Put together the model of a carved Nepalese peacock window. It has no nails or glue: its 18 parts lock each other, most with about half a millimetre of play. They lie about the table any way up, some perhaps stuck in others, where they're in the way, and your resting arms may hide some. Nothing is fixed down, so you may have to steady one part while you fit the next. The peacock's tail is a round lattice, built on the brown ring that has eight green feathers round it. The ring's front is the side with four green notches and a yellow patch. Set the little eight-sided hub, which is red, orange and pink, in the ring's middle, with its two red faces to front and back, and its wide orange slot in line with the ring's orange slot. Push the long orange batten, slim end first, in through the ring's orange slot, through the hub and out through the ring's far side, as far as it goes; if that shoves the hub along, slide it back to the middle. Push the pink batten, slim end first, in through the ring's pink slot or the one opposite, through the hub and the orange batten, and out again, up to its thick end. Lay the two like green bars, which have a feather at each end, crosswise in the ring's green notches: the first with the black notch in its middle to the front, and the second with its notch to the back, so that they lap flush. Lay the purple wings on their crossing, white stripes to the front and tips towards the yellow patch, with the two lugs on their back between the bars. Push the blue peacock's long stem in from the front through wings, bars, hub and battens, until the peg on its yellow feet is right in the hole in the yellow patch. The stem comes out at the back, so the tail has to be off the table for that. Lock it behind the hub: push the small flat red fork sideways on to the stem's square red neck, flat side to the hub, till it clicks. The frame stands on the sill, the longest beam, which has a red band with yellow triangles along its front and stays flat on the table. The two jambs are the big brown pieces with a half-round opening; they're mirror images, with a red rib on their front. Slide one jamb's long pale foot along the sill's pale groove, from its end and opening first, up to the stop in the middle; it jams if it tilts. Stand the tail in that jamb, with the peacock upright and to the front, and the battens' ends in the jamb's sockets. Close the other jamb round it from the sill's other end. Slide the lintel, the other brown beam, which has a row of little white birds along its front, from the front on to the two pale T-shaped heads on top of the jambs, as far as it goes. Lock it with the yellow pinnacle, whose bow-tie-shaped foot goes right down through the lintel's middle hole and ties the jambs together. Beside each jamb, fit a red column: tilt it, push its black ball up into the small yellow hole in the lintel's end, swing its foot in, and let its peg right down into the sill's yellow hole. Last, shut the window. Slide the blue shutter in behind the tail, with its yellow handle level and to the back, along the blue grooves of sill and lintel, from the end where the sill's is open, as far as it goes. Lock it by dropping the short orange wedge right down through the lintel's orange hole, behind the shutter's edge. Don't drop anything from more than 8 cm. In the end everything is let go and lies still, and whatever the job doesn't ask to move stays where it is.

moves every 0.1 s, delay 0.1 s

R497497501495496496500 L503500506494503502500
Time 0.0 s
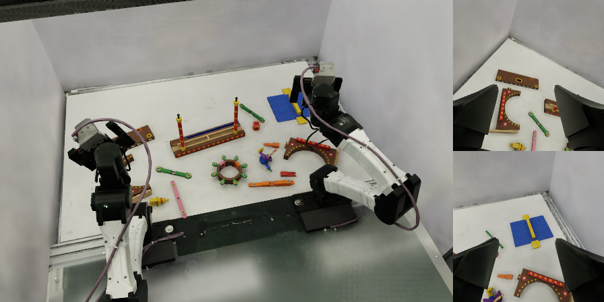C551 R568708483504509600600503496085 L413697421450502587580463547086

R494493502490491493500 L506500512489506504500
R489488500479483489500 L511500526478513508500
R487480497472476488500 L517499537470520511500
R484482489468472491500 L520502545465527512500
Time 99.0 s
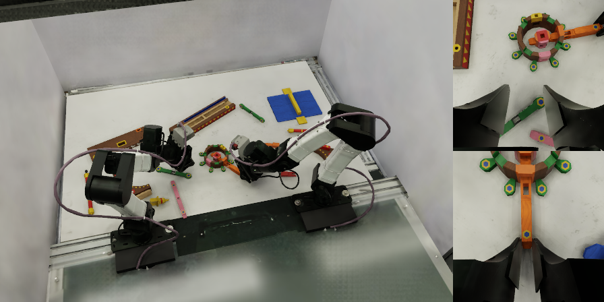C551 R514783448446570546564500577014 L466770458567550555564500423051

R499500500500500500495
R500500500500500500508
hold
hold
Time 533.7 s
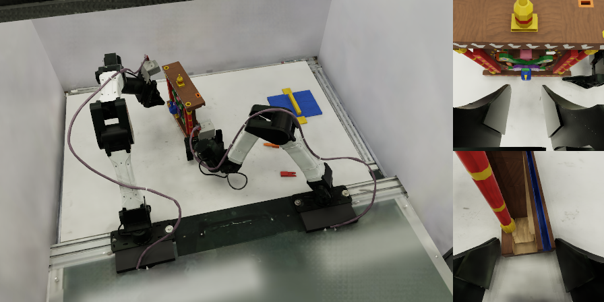C551 R473781484466527590594505534083 L441737502579546540545499411046

R507504501501499496500
R507505500500499495500
R507505499500499495500
R507506498500498494500
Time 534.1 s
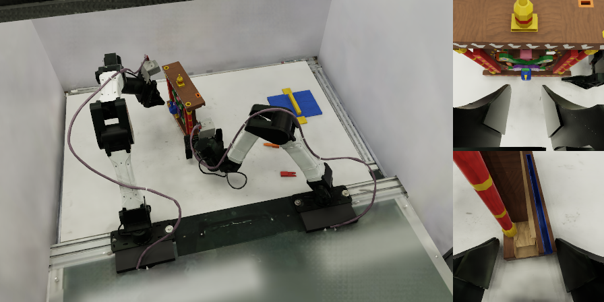C551 R473780484466526591594507533084 L441737502579546540545499411046

R507506497500498495500
R506506497500499495500
R503503498
hold
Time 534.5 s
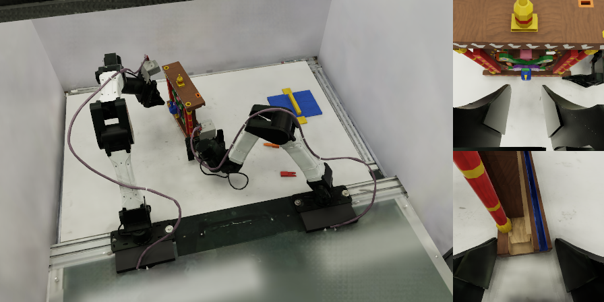C551 R475782484467527590594502534084 L441737502579546540545499411046

hold
hold
R503496491
R506493483
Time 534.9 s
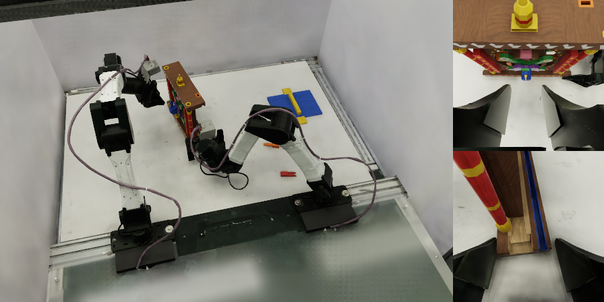C551 R475782484467527590594502534084 L441737502579546540545499411046

R511487473
R516481466
R523464473501499494500
R530449483501498488500
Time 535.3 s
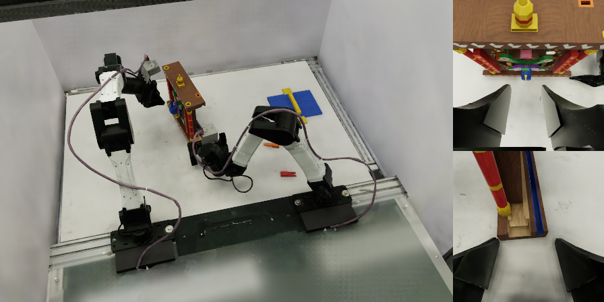C551 R479780476466530589593497537085 L441737502579546540545499411046

R541437503500497481500
R550434517499495473500
R561446525496493467500
R568460526493490461500
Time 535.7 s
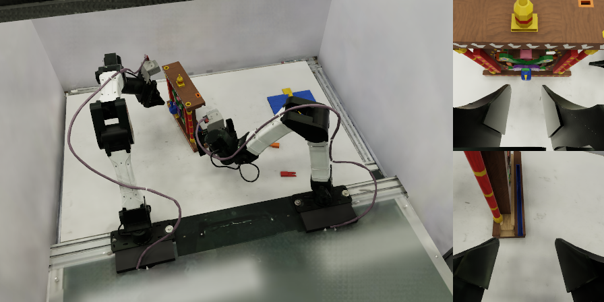C551 R489760478468532589592487538085 L441737502579546540545499411046

R569467519490487461500
R568466514489485463500
R569465507488484468500
R572465502487483470500
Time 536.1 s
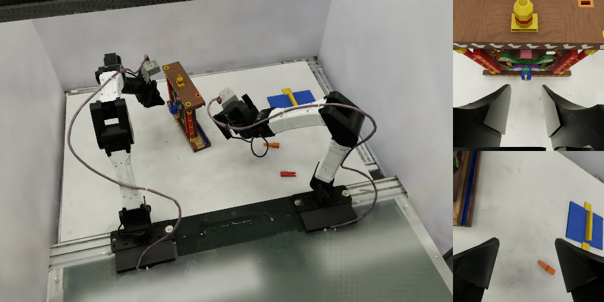C551 R514747488477549584578458546085 L441737502579546540545499411046

R573470494486481472460
R574473488485480474460
R574478478483479476469
R573481471482478478500
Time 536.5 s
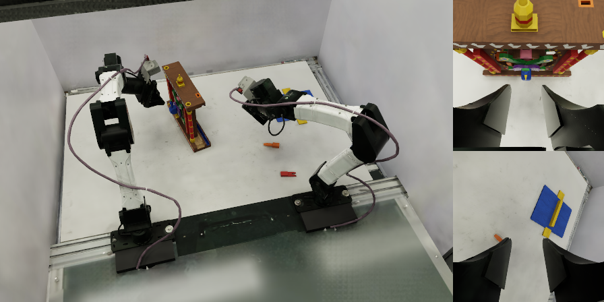C551 R540738488483563575561447559045 L441737502579546540545499411046

R569486460481475481500
R566491452480473484500
R556499440478469489500
R546505433477466493500
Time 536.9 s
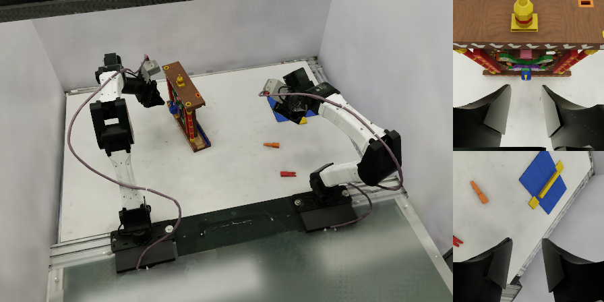C551 R565734478485577562542448575044 L441737502579546540545499411046

R523517435478463502500
R503526440480460511500
R479540458483461521500
R464554472485463529500
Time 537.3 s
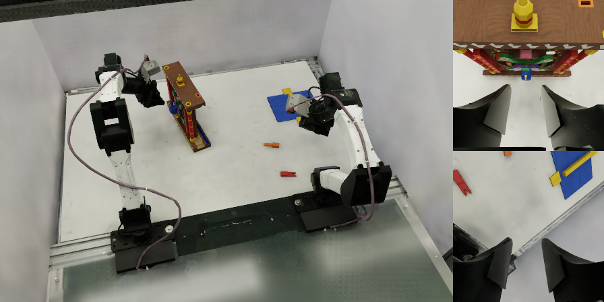C551 R576738464476586545525461588044 L441737502579546540545499411046

R454559484487469531500
R453552492490476531500
R458539497494484527500
R463530499497489523500
